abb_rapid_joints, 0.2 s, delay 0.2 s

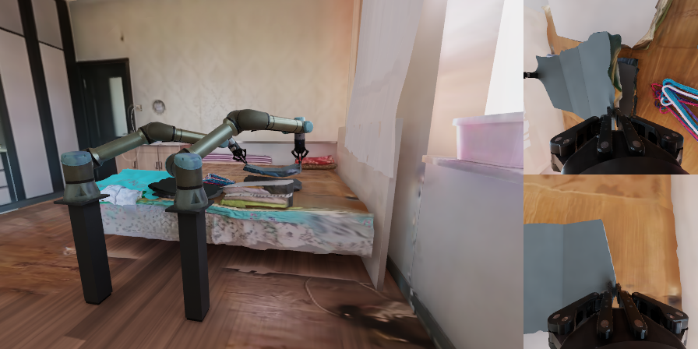R joints 48 -33 38 -105 -85 -224, 768 -781 234, 20 -5 -98, 5 -100 7, 11. L joints 45 -24 34 -136 -101 -58, 771 -352 220, 26 -52 -81, -10 82 -56, 11. Camera -887 -803 438, 97 18 -18, 19 -98 0
T_ROB_R: MoveAbsJ [47.7,-33.1,37.6,-105.2,-84.6,-224.4], vmax, fine, tool0;
T_ROB_R: g_MoveTo 11.1;
T_ROB_L: MoveAbsJ [44.9,-23.6,34.2,-135.8,-100.8,-58.2], vmax, fine, tool0;
T_ROB_L: g_MoveTo 10.8;

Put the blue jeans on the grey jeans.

T_ROB_R: MoveAbsJ [48.5,-28.5,31.4,-103.6,-84.6,-224.3], vmax, fine, tool0;
T_ROB_R: g_MoveTo 0.1;
T_ROB_L: MoveAbsJ [45.8,-19.8,29.8,-136.4,-101.8,-58.6], vmax, fine, tool0;
T_ROB_L: g_MoveTo 0.1;
